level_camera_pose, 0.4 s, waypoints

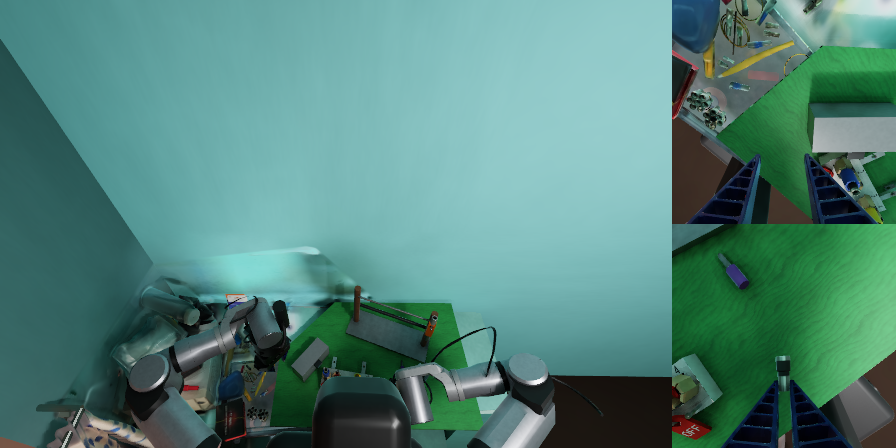R 192 1128 325, 10 95 29, 74 12 -66, 11. L -206 1045 409, -3 100 2, 65 0 76, 39. Camera 1267, -1 71 71, 100 2 0
R548782331510595529574512434011 L449761352497600502565500576039

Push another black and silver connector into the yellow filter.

R539777335479597512554521418000 L448761352497600502565500576040
